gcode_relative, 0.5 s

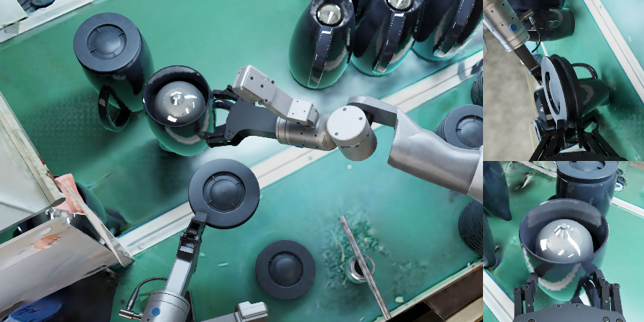R 531 -61 196, 67 60 -43, 67 -74 0, 72. L 367 41 237, 66 -62 -42, -30 30 -91, 15. Camera 197 61 1087, 25 -14 -96, -48 -88 0

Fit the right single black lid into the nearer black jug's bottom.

T1 G91 G1 X0.0 Y0.0 Z0.0 A0.0 B0.0 C0.0 S71.6
T2 G91 G1 X50.0 Y2.8 Z30.5 A0.0 B0.3 C14.6 S0.0
